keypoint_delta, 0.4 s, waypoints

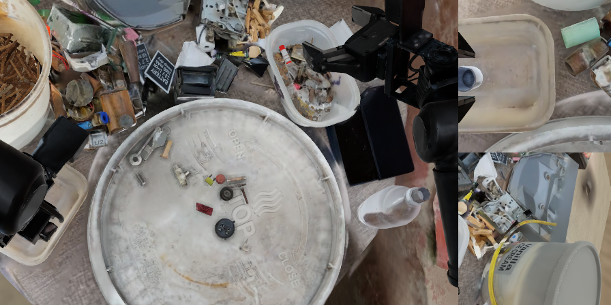R 322 680 421, -53 57 63, 76 -1 65, 107. L -104 836 120, 0 100 0, 86 1 -51, 43. Camera 864, 23 93 28, 97 -24 0

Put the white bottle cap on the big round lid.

L502508498463500522537500478
